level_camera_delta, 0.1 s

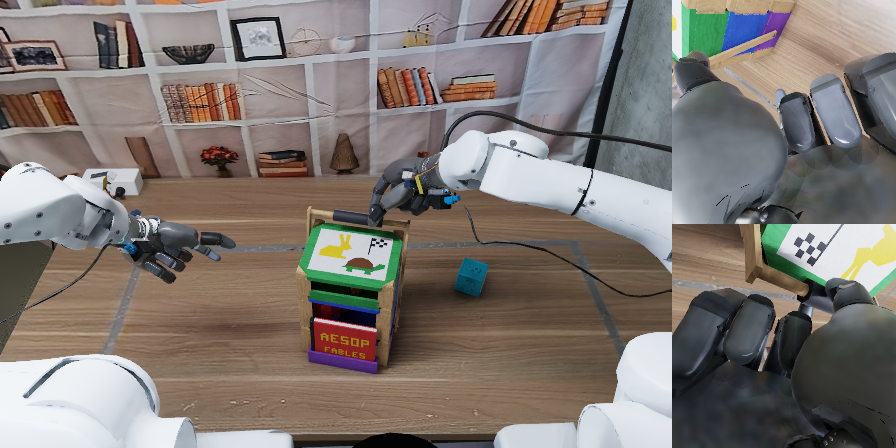R 58 691 751, -43 87 -24, -18 -34 -92, 18, tips -57 -150 229, -56 -177 229, -28 -136 138, -7 -141 132, 7 -152 120. L -210 705 672, 84 54 -12, -46 80 39, 77, tips -77 123 222, -78 214 221, -32 148 126, -15 158 120, 5 162 111. Camera 963, -1 68 73, 100 1 0

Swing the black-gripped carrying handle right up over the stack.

R494497476506499501483t500500500i500500500m500500500 L500500500500500500503t500500500i500500500m500500500r500500500
